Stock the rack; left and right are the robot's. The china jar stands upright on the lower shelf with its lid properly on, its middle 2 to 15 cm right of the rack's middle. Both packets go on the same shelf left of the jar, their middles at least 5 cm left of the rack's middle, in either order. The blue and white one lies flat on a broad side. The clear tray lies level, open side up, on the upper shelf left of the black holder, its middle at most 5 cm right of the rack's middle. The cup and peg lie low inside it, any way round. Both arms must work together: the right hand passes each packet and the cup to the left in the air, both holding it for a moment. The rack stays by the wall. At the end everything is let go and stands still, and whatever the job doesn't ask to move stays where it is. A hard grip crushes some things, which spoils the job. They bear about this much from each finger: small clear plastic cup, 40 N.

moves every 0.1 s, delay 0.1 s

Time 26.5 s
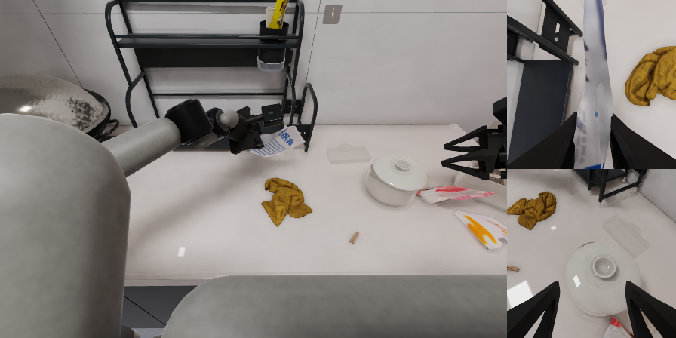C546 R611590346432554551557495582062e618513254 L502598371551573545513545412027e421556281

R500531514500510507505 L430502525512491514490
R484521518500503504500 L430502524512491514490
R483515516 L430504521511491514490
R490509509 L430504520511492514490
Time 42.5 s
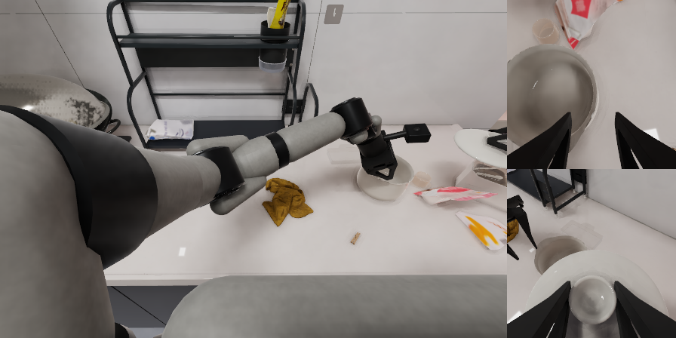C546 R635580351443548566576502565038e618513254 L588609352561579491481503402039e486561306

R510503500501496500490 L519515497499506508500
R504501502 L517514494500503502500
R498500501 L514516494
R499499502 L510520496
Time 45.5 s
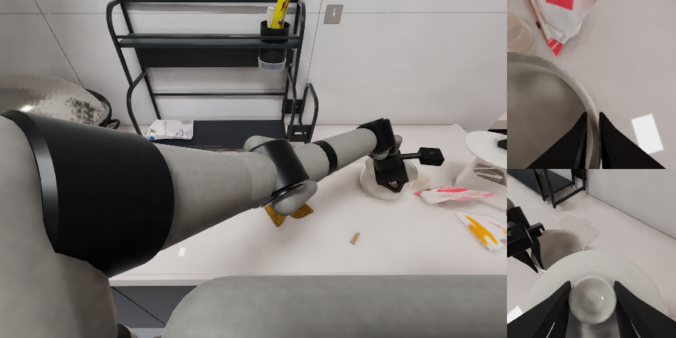C546 R639581351440548564573501568038e620518256 L599624349553583486474500403011e505556302

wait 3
L498500500
L498498500501500501491
L498495500502500500491
L498491501503499499491
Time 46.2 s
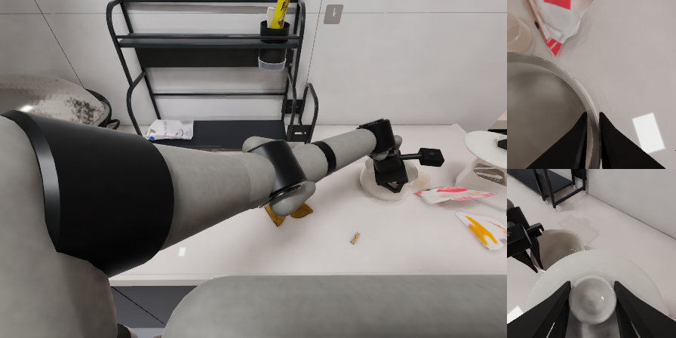C546 R639581351440548564573501568038e620518256 L599624349553584486473501404011e504557302

L497485502504499499491
L497481503504499499491
L497476505504499498491
L501469504505500497491
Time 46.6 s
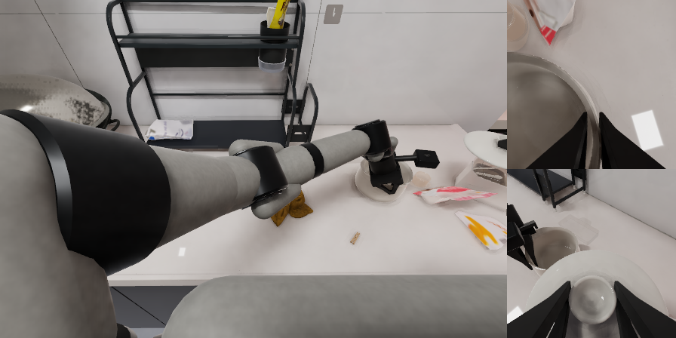C546 R639581351440548564573501568038e620518256 L594624348551585487475501403010e499560304

L506469503505501496491
L512470501504502496491
L513476501503501496491
L512479501503501497491
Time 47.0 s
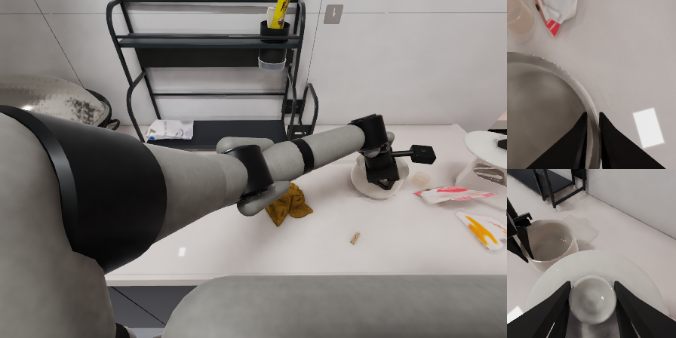C546 R639581351440548564573501568038e620518256 L591620349551585489475503403010e494560305

L513480500503501496491
L514480500503501496491
L514480499503501496491
L514481499503501496491
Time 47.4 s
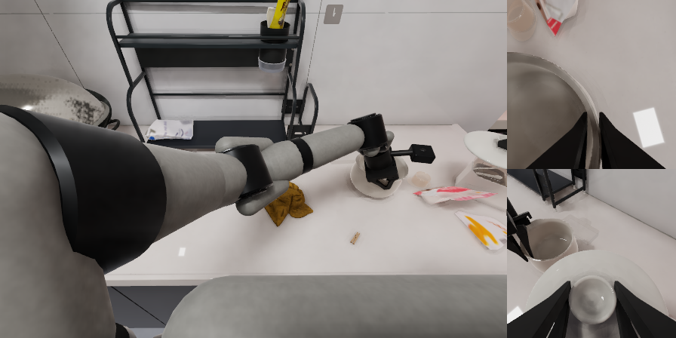C546 R639581351440548564573501568038e620518256 L591620349551585490475503403010e494560305

L512483499502502497491
L508488500
L505492501
L501497501
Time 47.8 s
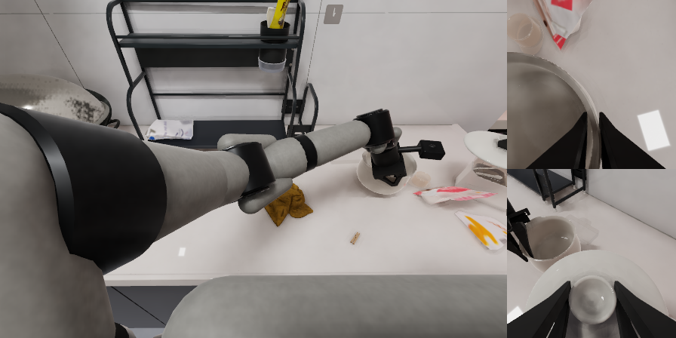C546 R639581351440548564573501568038e620518256 L594616349553584491474506404010e495559305

hold
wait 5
L497496499499499500491
L495493498
L487487496497497501491
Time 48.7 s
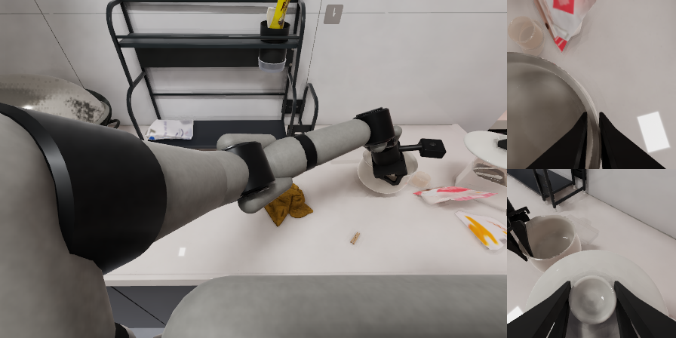C546 R639581351440548564573501568038e620518256 L594615348554584491474506403010e494559305

L481484495495496501491
R497499499 L471486498496495501491
R495499499500501501490 L463490504497494501491
R485500498500504501490 L453497511498492502491
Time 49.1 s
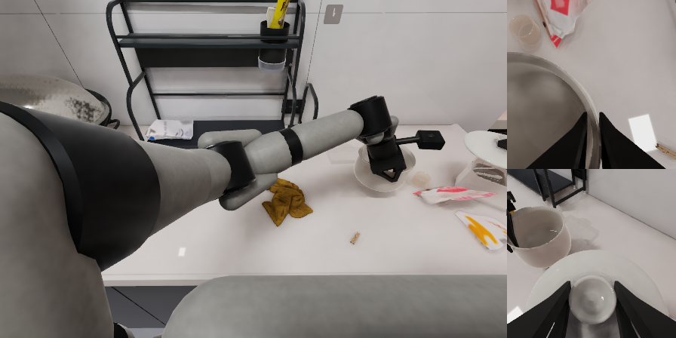C546 R639581351440547564573501568038e620518255 L587608346555583488478500402010e486559306

R478500498501507501490 L446502516498491502491
R467498498502508500490 L444503517499491501491
R464497498503510500490 L443503518500491501491
R459496496502510501490 L444503517500490501491
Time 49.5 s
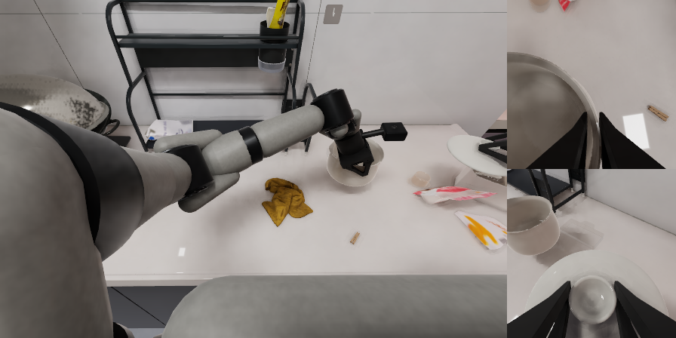C546 R628583350445546570579501561038e617511253 L569607350555583491488498401010e470561306

R460498495502510501490 L443503516499490501491
R460498496502509500490 L444503516500491501491
R459500497501508500490 L443503515500491502491
R458500498501507500490 L443502514500491502491
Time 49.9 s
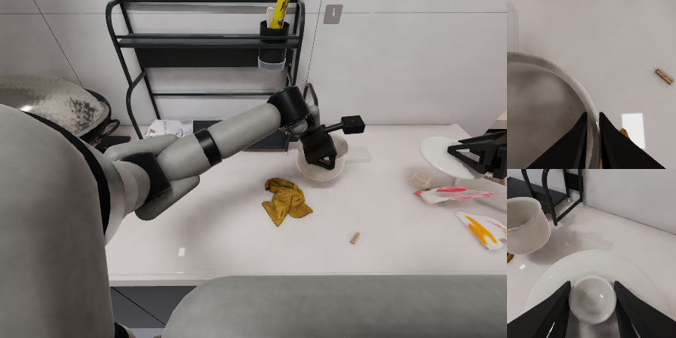C546 R611584349454543578586502550038e614504249 L548607355556583497499497400010e454562303

R459501498500506500490 L444501514500490501491
R459501498499505499490 L444501514500490501491
R458501499499504499490 L443502514500491502491
R457501500e505509497 L444501513501491502491
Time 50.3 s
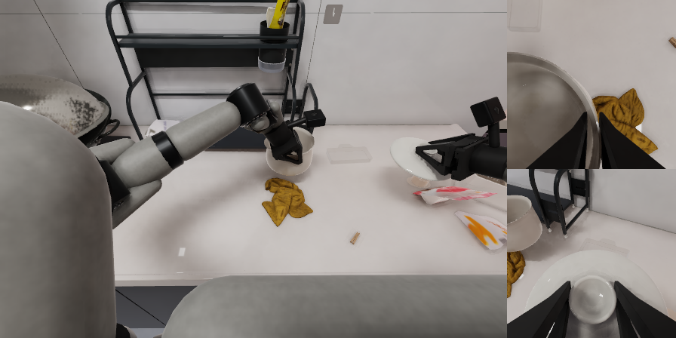C546 R594585349460543581590501543038e614503249 L528606360556583503510497401010e441561297

R456499503499501499490e508514498 L444499513501491501491
R452498505 L450500515501493501491
R450496506499498500490 L453503518500493501491
R456497506 L463504523500495501491
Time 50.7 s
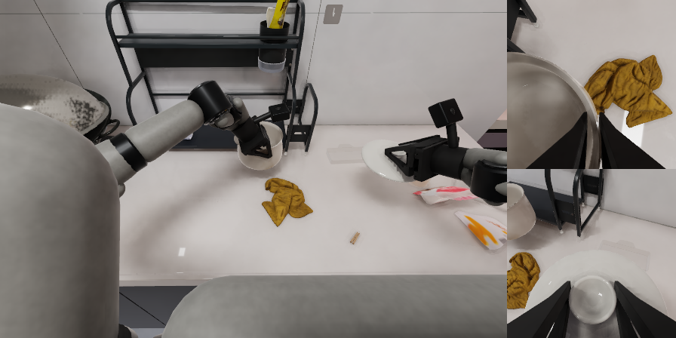C546 R577586349463546581591501541038e616508249 L509606366555583510520499402010e432559292

R460498504 L470505528500496501491
R469498503499499500490 L480506534500497501491
R476499501 L489502540
R489500500 L496499542
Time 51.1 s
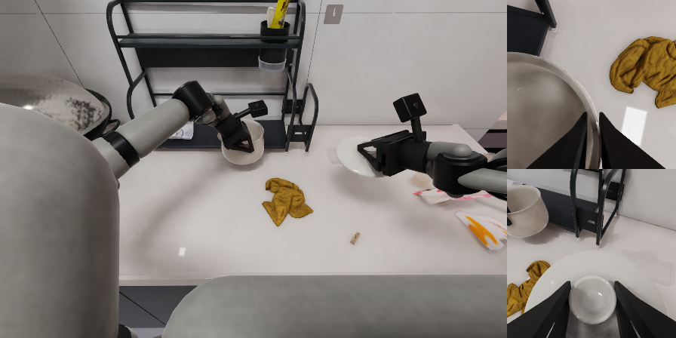C546 R563585351461547580590501543038e619515252 L498610377553584512526498403010e433559293

R494500499 L499499541
R498500499 L501499539
L501499537
R498499500 L502498535
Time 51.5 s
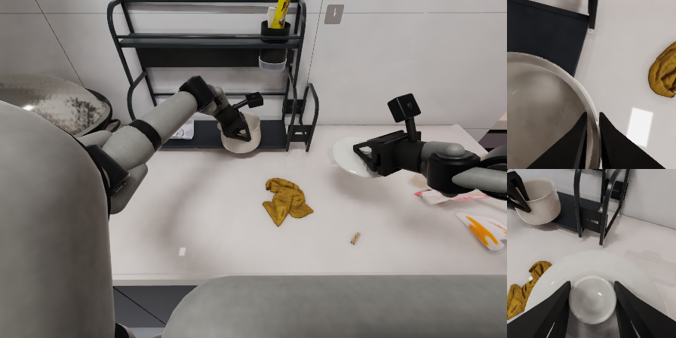C546 R562585351461547579590501543038e619517253 L496613393553584512526498403010e445557301

R498499500 L503497534
R498499500 L505501521
Re495498497 L508504509
Re495498497 L507504502
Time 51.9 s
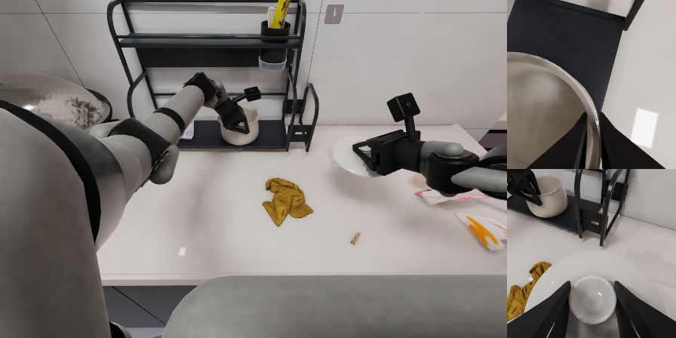C546 R561585351461547579590502543038e619517253 L496614404553584513526499403010e458553308

R501496502 L500505499
R499489505503499499490 L496505498
R498494502 L496505498
R500502499 L496505498
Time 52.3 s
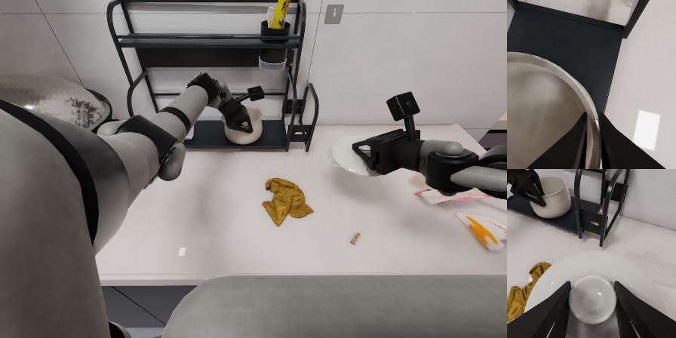C546 R561584351462547580590501543038e618517253 L497614405554583514525500403010e461553309

R501502500 L496505498
L496505497
R499498500 L497504498
L496505498
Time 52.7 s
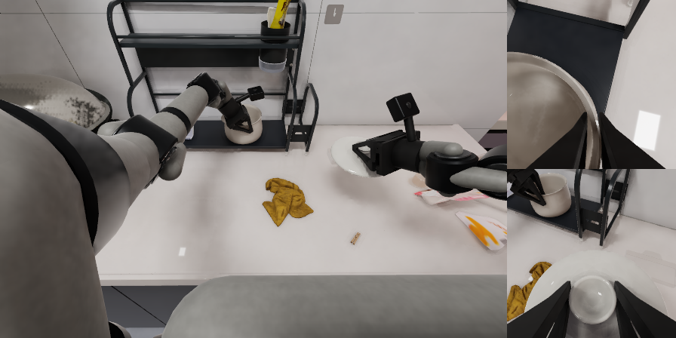C546 R561585351462547580590501543038e618517253 L497614405554583514525500403010e461553309

L497504498
L497503498
L498502499
L498501499
hold
L499500499500500501526
L499500500500500501526
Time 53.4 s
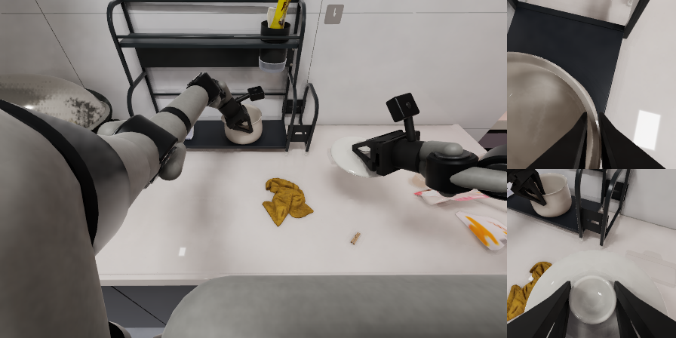C546 R561585351462547580590501543038e618517253 L497614405554583513524500403012e461553309

L498500500499500500521
L501498500
L504496500
L504498500
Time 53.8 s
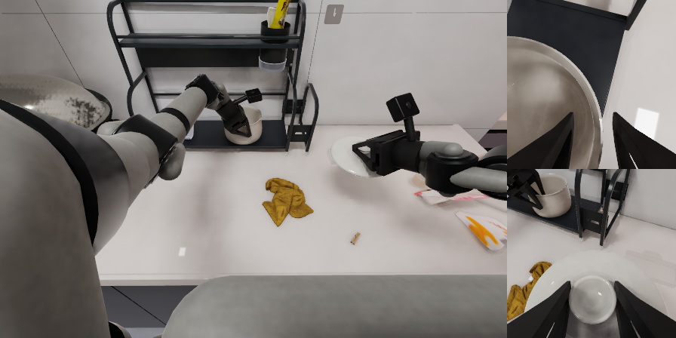C546 R561585351462547580590501543038e618517253 L495616404553584513526499403035e461552309

L504497500
L504497500
L500497500
L494491498
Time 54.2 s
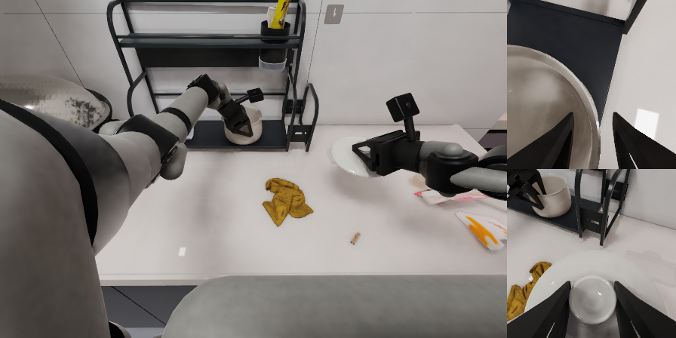C546 R561585351462547580590501543038e618517253 L497616404553584513525499403035e461552309

R499499500 L489484498
R493501504501499500490 L479474495
R486503508503498500490 L472469492
R473508515504496500490 L473474477
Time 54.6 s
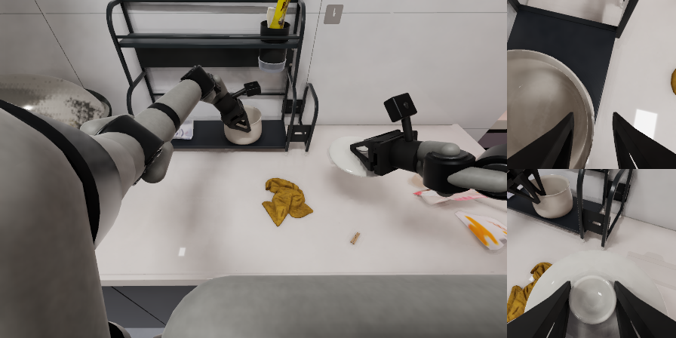C546 R559585352460546579590501544038e618519254 L494608402555583512523499403035e453551307

R465510521506495501490e496531532 L473482464
R456511524507495502490e492536538 L473490453502497501500
R451507527508494501490 L469498448502495500500
R447500531510493502490 L466496443504495498500
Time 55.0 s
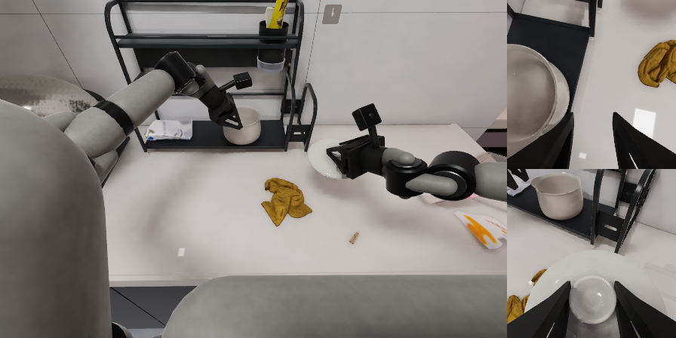C546 R547592359456542579587497550038e617532265 L488598388556582515523501403035e433550295

R449508527508494502490 L466492443506495496500
R453511526504497501490 L464490449507491494500e452486437
R452506526 L466490453508489493500e461472437
R451498525498503502490 L473495460506487490512
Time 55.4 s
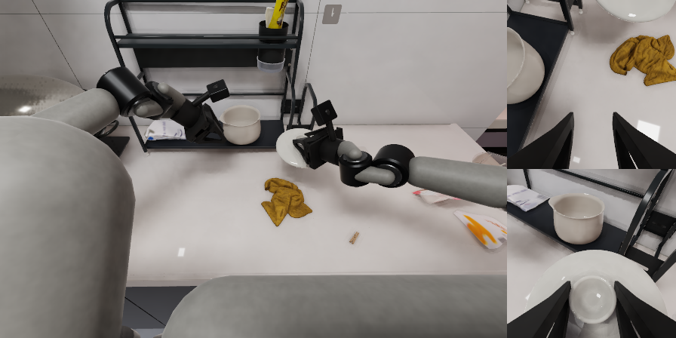C546 R528595372450534580583491556038e608553278 L479591367562573527531508405035e414544273

R449498521493505503490 L474498468504483489512
R447495520490507505490 L475495483505478486520
R449488524489508505490 L479493490505476485514
R459483531492508505490 L484495494503479486518
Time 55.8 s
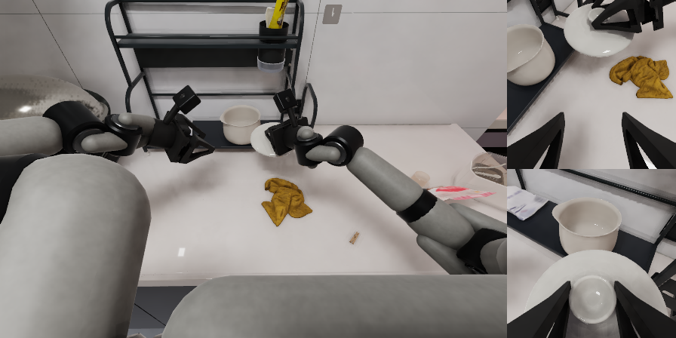C546 R510595382457543579586495550038e586584283 L472587356567556549555507417055e408526258

R465486534495506504490e435503524 L487496495502483488512
R482494538498504501490e457492521 L491495499502489493507
R489498538 L494498499501493497500
R494497527 L497498501501497499500
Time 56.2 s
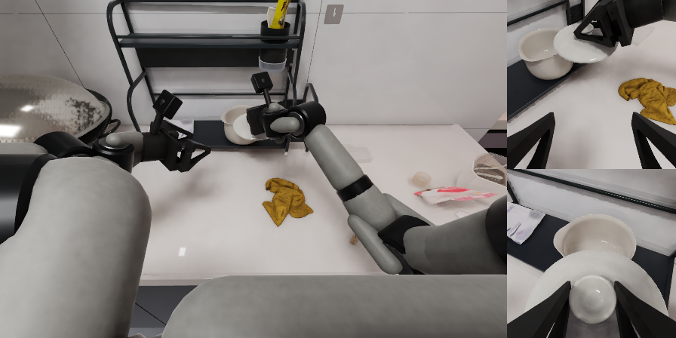C546 R499594395461548579590500544038e563588292 L468585354563544563571500429070e409518255

R498494519 L498500500
R498492509e487501501 L498499500
R500492505e488504498 L498499500
R499494500 L498500500
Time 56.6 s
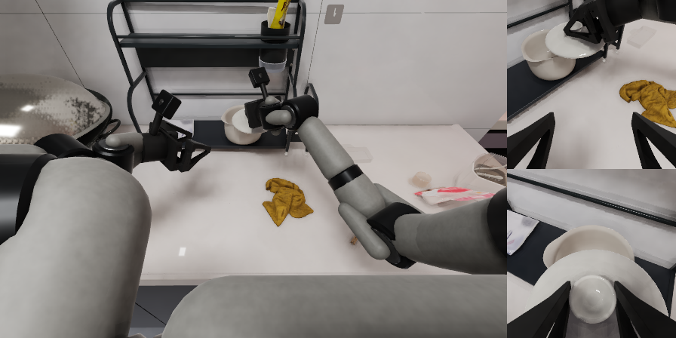C546 R498593402462547580590499544038e559585295 L468585354563544564571500430070e409518255

R498499499
R501498500
R501497500
R500497500
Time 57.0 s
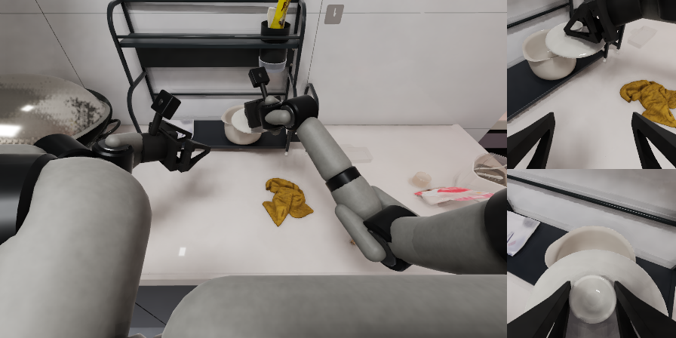C546 R498594402461547579590500544038e557586294 L468585354563544565572500430070e409517255

R500497500
hold
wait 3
R498500505
R496500509501500501490
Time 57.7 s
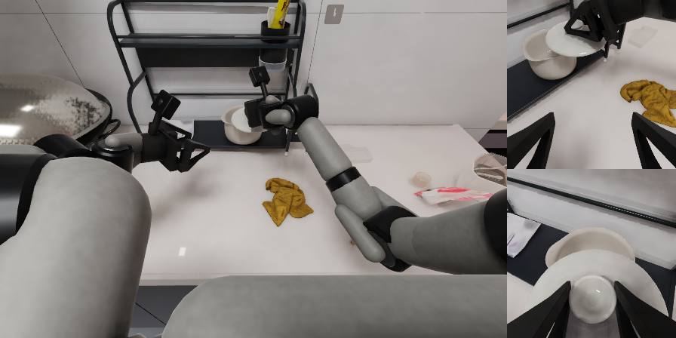C546 R498593402461547579590501544038e557586295 L468585354562544565572500430070e409517255

R491501519503500502490
R488500527504501503490e477491508
R484498532505500503490e472486511
R480498532506500504490
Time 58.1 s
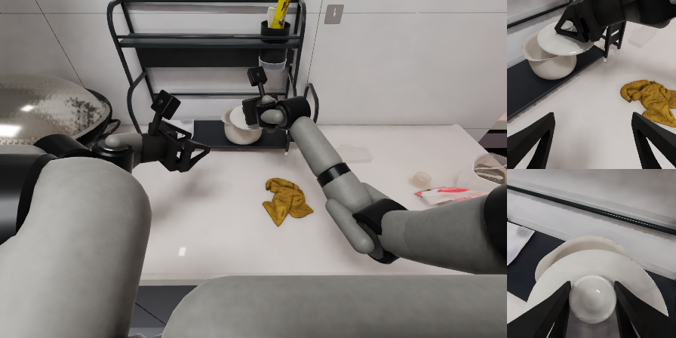C546 R495595410461543581591502543038e552583297 L468585354562544565572500430070e409517255

R481501526505499503490
R486502521504499502490
R492505512
R494507505
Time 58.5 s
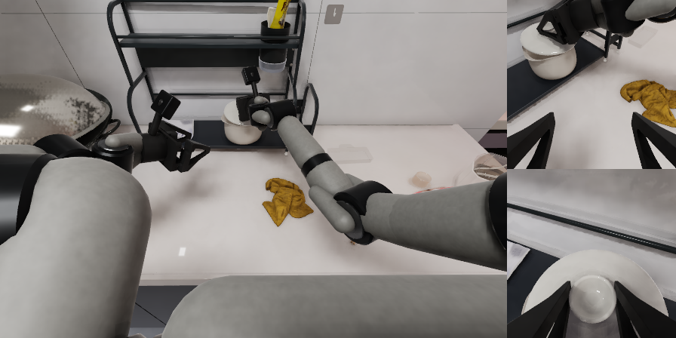C546 R490598419459537583590503543038e544577301 L468585354562544565572500430070e409517255

R498507499499500499490
R501506496497500499490
R502507494495500498490
R503506494495500497490
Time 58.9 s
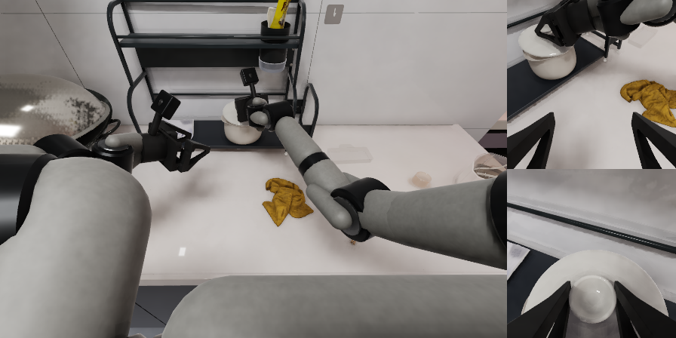C546 R489599420459538583590503543038e543576302 L468585354562544565572500430070e409517255

R503506497495500496490
R502507500494500496490
R501505501496500497490
R501504500497500498490e494496501
